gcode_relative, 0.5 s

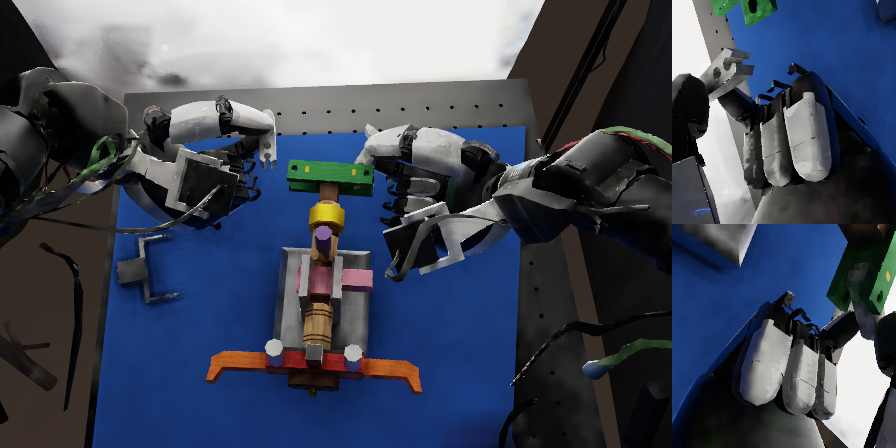R 555 -31 95, 86 51 -1, -1 5 100, 11, tips 47 92 64, 49 54 69, 27 75 4, 40 74 -11, 54 71 -26. L 589 83 90, 80 -60 -6, -7 0 -100, 11, tips 31 -93 68, 27 -57 71, 13 -73 13, 26 -76 -3, 41 -77 -15. Camera 174 17 684, 46 -1 -89, -2 -100 0

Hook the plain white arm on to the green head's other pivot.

T1 G91 G1 X-19.1 Y-7.0 Z0.5 A-0.4 B0.4 C-9.0 S0.7
T2 G91 G1 X0.0 Y0.0 Z0.0 A0.0 B0.0 C0.0 S0.0
